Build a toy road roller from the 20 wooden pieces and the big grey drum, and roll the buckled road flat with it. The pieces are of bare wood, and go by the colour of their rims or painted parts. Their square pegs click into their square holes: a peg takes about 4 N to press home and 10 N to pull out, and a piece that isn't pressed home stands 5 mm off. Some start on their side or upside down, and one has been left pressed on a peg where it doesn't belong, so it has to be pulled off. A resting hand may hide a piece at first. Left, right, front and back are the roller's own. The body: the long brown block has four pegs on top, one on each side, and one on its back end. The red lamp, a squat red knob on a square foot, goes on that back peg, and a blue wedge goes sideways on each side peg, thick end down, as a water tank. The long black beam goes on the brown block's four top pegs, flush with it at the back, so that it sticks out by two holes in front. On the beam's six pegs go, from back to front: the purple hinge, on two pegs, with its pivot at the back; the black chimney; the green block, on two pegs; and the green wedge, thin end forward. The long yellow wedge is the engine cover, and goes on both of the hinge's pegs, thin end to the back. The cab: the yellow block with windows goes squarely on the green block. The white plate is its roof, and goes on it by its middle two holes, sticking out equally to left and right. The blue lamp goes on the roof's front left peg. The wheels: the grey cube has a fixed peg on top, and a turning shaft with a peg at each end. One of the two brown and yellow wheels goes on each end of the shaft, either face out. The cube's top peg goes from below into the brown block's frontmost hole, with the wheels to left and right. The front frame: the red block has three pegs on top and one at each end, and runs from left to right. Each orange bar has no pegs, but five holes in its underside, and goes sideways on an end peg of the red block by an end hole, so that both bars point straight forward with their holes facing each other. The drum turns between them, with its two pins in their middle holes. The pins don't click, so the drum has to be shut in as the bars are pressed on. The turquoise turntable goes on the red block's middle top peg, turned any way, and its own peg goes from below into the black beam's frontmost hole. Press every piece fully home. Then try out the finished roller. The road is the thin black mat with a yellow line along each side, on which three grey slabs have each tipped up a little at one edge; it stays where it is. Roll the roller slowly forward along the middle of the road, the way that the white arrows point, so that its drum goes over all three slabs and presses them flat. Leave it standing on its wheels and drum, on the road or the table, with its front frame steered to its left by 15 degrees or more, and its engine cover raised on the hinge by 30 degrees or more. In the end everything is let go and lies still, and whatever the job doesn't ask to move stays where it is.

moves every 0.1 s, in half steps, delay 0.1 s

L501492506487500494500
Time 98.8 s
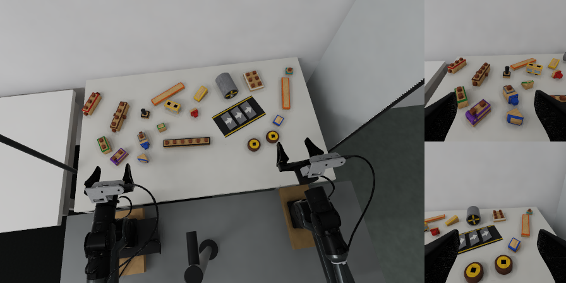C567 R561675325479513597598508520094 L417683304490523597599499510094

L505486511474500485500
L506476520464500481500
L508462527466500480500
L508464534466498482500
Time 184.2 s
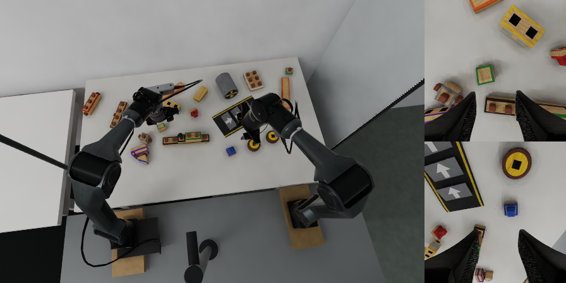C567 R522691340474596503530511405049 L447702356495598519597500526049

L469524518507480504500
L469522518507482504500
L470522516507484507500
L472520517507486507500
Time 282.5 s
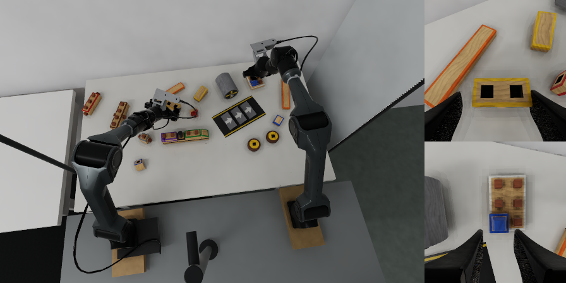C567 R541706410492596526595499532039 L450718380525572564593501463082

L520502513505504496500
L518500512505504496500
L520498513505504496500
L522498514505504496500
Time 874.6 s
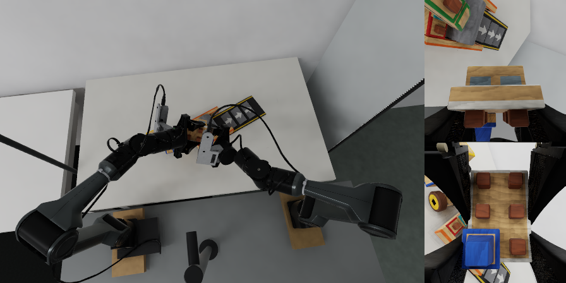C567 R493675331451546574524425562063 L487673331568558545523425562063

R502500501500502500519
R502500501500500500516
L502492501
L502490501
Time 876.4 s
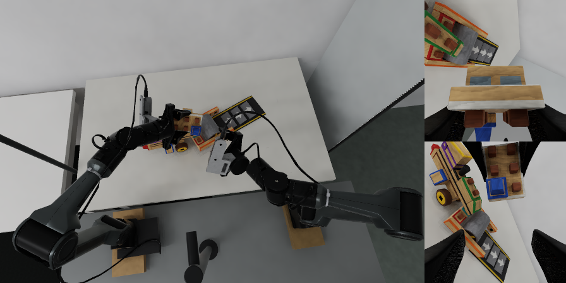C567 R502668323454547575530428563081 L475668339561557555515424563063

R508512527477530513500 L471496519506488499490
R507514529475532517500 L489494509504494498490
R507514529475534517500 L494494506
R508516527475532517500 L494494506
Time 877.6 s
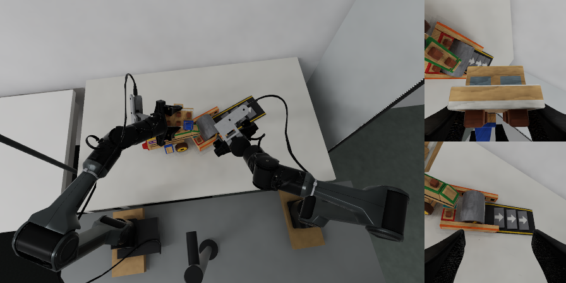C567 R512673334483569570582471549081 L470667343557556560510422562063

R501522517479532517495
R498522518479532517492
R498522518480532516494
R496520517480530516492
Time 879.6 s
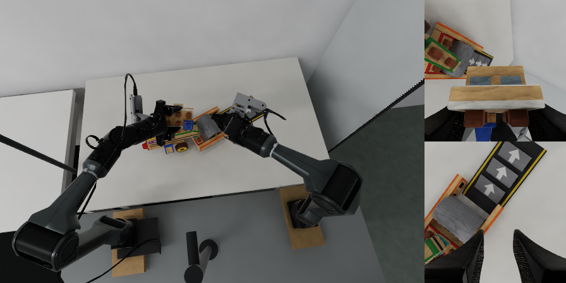C567 R513690345501595532592511464037 L470667343557556560510422562063

R487526520487526513500
R487526520487526513500
R488526518487526513500
R488526518488524511500
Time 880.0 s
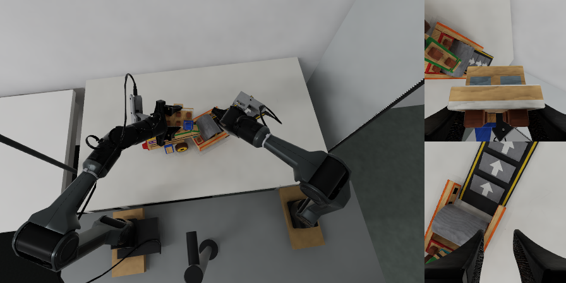C567 R512695348501597524584513447037 L470667343557556560510422562063

R488524518488524511500
R488524518487526513500
R488524518487526513500
R490522515487524513500
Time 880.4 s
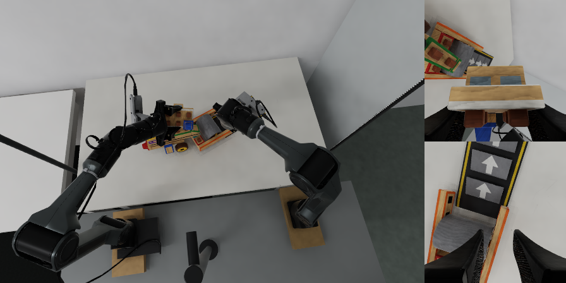C567 R511700351499599516573512432037 L470667343557556560510422562063

R490520512488520511500
R489516509491516511500
R489508505494510508500
R491506503496508507500
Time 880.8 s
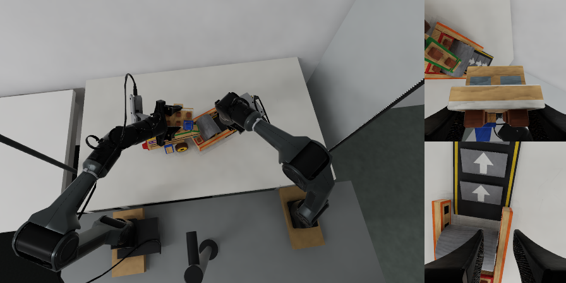C567 R511704353497599510562510423037 L470667343557556560510422562063

R491506506494510508500
R490508508494512508500
R491508506494512508500
R492502502496506507500
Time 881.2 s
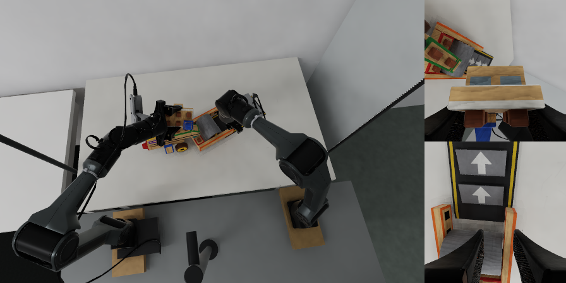C567 R510706355496600508556509418037 L470667343557556560510422562063

R493498500498500506500
R492494497
R492494497
R492494497
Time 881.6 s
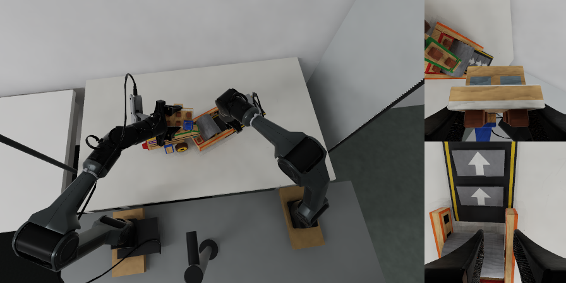C567 R510706355495600506554508416037 L470667343557556560510422562063

R492494497
R494494498
R497494498
R498494499
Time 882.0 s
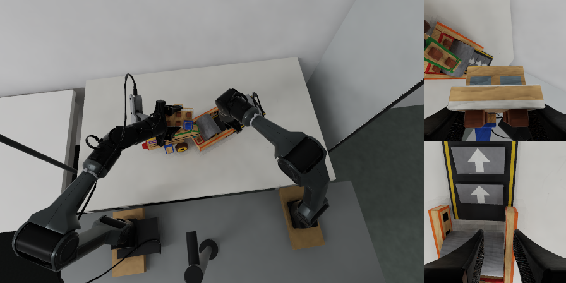C567 R510707355494600506554508416037 L470667343557556560510422562063

R498496499
hold
hold
hold
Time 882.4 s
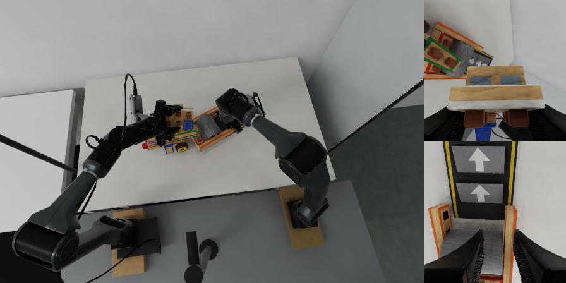C567 R510706354494600506555508417037 L470667343557556560510422562063

hold
hold
R509508489497500498500
R522518478492500494500
R519516482492500494500
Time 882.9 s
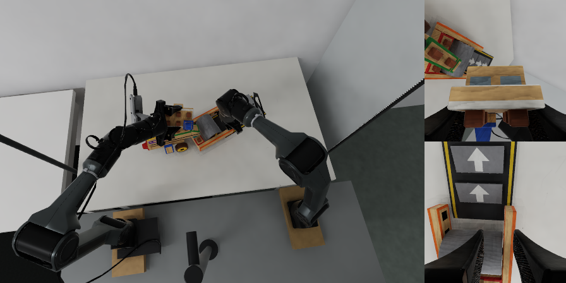C567 R510707353494600505555507417037 L470667343557556560510422562063

R512510489495500497500
R505520496496500495500
R502536497494500494500
R502534497494500494500
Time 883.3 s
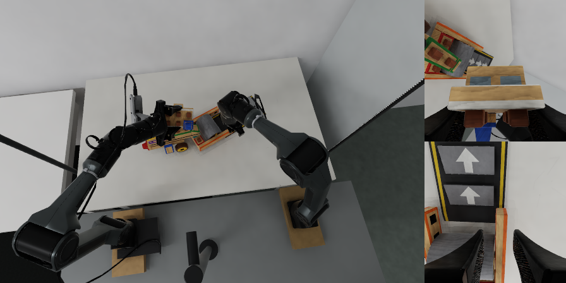C567 R512708352496600503555505417037 L470667343557556560510422562063

R501542498496500495500
R499542497
R499542497
R501538496
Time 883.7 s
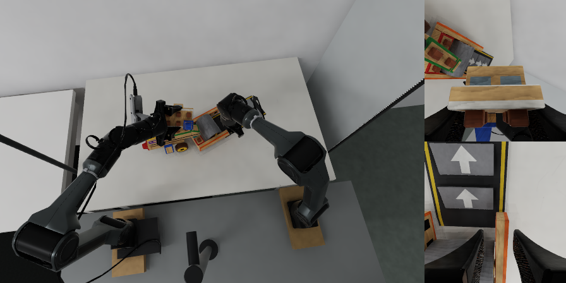C567 R512713352496600502555504417037 L470667343557556560510422562063

R501532496
R499530494
R499530494
R501532496
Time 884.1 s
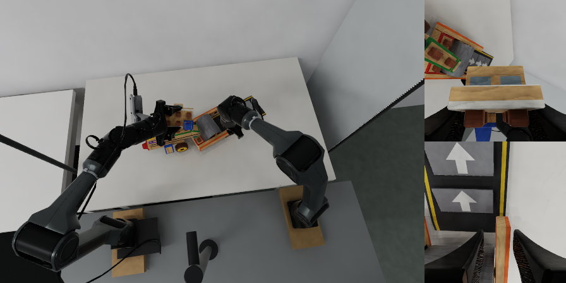C567 R512716352496600502555504417037 L470667343557556560510422562063

R501528496
R501522496
R502520494
R502516494
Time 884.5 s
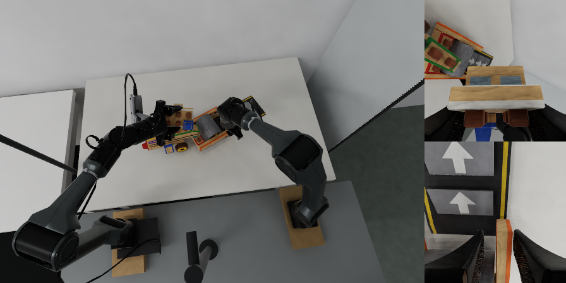C567 R512718353496600502555504417037 L470667343557556560510422562063

R502516494
R502514494
R502514494
R501512496497500498463
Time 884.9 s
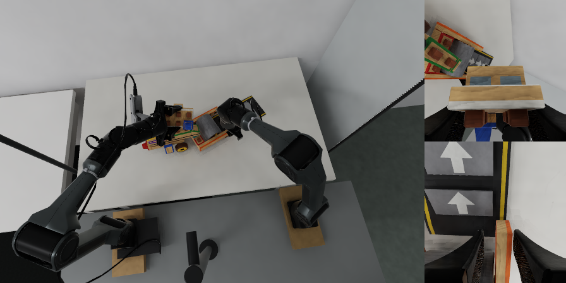C567 R512719352497600502555503417037 L470667343557556560510422562063

R502508497497500498463
R501504498498500499478
R500502500500500500486
R500500500500500500486
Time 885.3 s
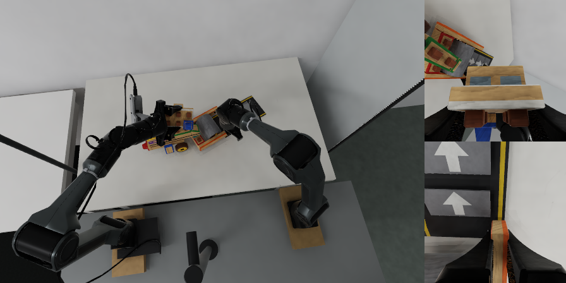C567 R512720352497600501555502417015 L470667343557556560510422562063

R500500500500500500486
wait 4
L510502488505512511490
L520506477511524519490
L523508469516532527490
L526510464515538532490
L524512463515538532490
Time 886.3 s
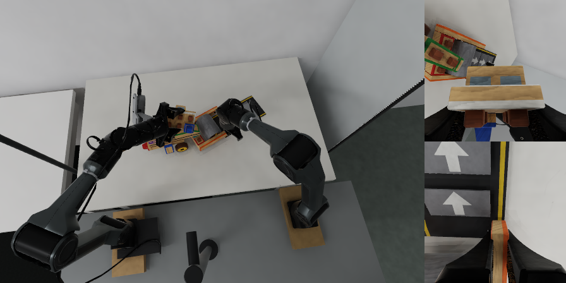C567 R512720352497600501555502417015 L472668340558558557523421556063

L521512464517538533490
L519506467518538531490
L518506469518538531490
L518506469519538529490
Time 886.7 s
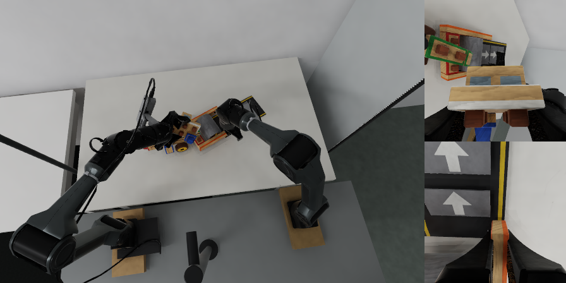C567 R512720352497600501555502417015 L474670334559563550546423543063

L515506469521540530490
L513506470521540530490
L512506472521538530490
L510506473521538530490
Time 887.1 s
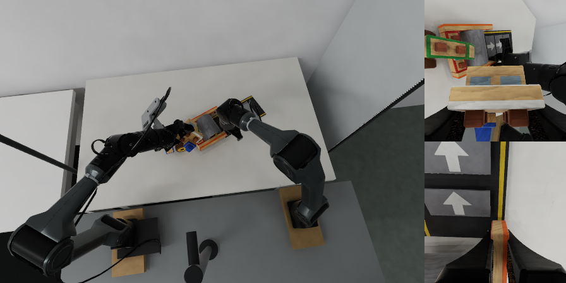C567 R512720352497600501555502417015 L476672329559568543565428524063

L508506474521538530490
L507506476521538530490
L504506476521538530490
L503506478522538529490
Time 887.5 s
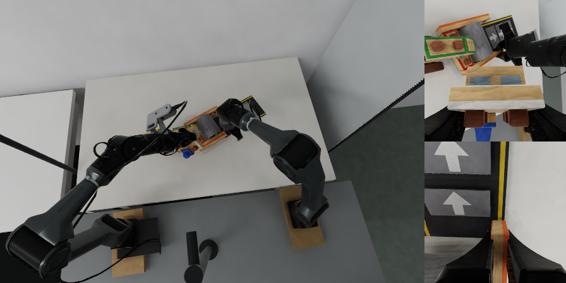C567 R512720352497600501555502417015 L477674324556574538579439503063

L502506479522538529490
L500506481522538529490
L499506480522538529490
L498506482521538530490
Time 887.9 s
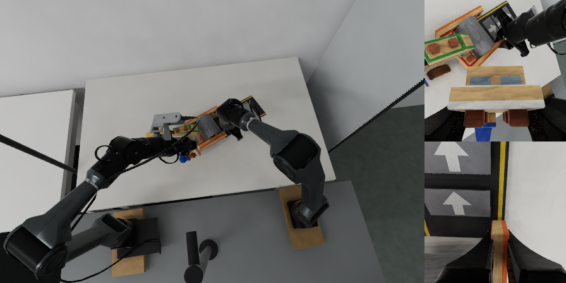C567 R512720352497600501555502417015 L477675319552579534586453478063

L497506483521538530490
L494506487521538530490
L492506487522538529490
L491504489522538529490
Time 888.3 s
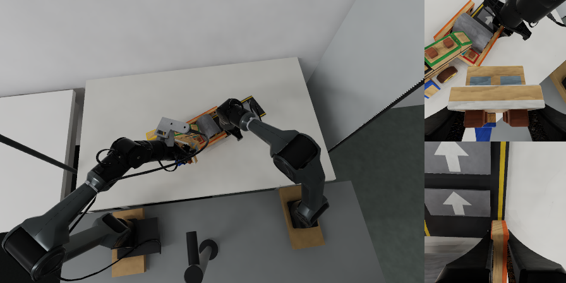C567 R512720352497600501555502417015 L476676316547583531585467459063

L491504489522538529490
L489504491521538530490
L490504493521538530490
L489502495522538532490
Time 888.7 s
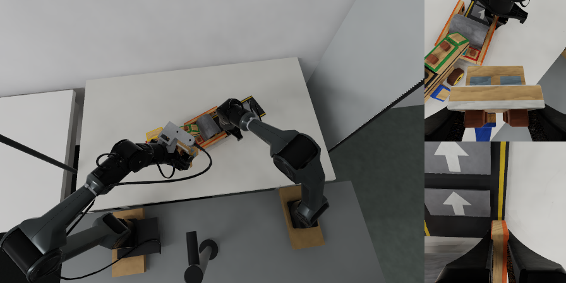C567 R512720352498600501555502417015 L474677313541586530578484439063

L486502496522538532490
L485502497522538532490
L484500499522538532490
L483498501521538533490
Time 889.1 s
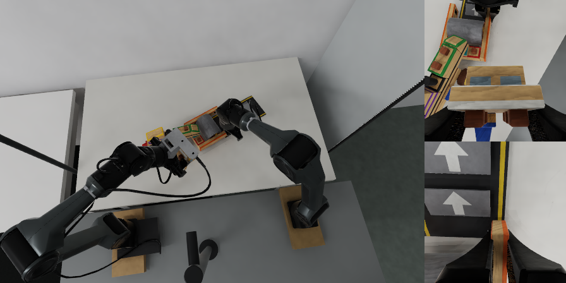C567 R512720352498600501555502417015 L472677311534589531563503422063

L482498502523538534490
L480498506523538534490
L481498507523538534490
L480496508523538534490
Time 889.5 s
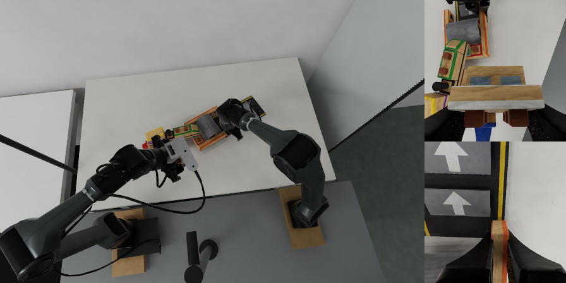C567 R512720352498600501555502417015 L469676310528590533546518413063

L480494508523536534490
L483494511517526525490
L490496512511514517490
L494498513508506510490
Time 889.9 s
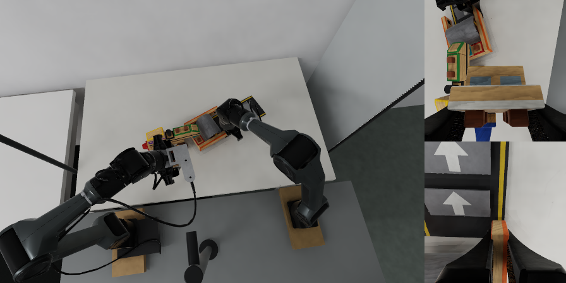C567 R512720352498600501555502417015 L467675310522591536528529409063

L495500511506502509490
L495502511506502509490
L495502511506502509490
L498502511504500505490
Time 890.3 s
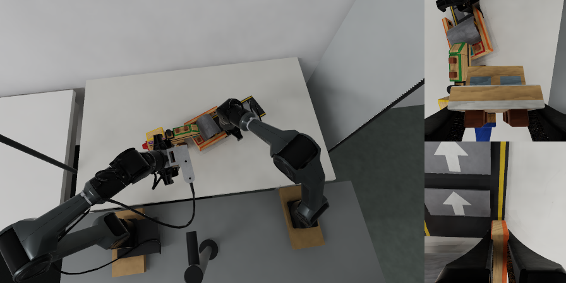C567 R512720352498600501555502417015 L467675311521590538525532409063

L498504506
L499504504
L501504503
L502504501
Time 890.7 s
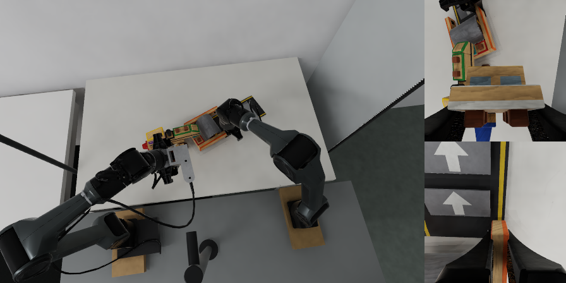C567 R512720352498600501555502417015 L466675311520590539525533409063

hold
hold
L494496501505512511490
L489494502511522519490
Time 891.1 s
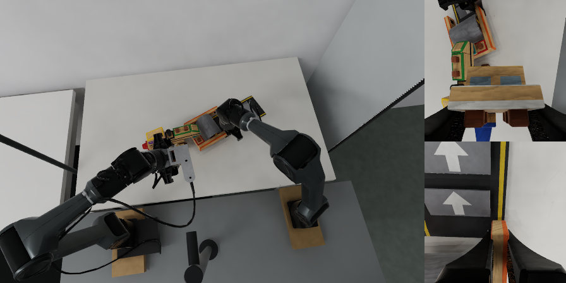C567 R512720352498600501555502417015 L466675311519590538525533409063

L483490503516532527490
L481490504517534533490
L480488506518534534490
L477486509518534534490
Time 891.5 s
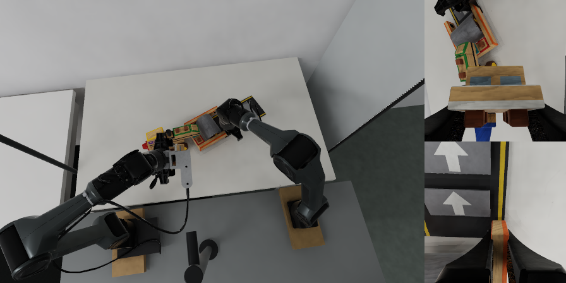C567 R512720352498600501555502417015 L465674312514589543505542410063

L476484511518532534490
L477482513519532537490
L477482516519532537490
L477482521518532538490
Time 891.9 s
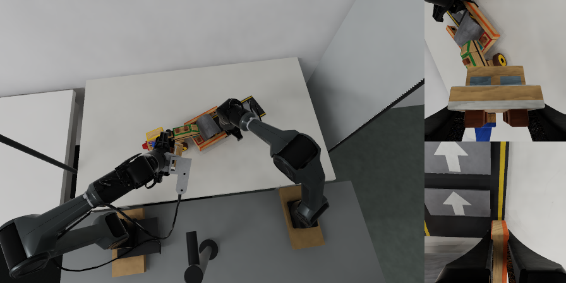C567 R512720352498600501555502417015 L462672314507586550478550416063

L477486523518530538490
L481488526518528538490
L482490527517526540490
L484490528517524540490
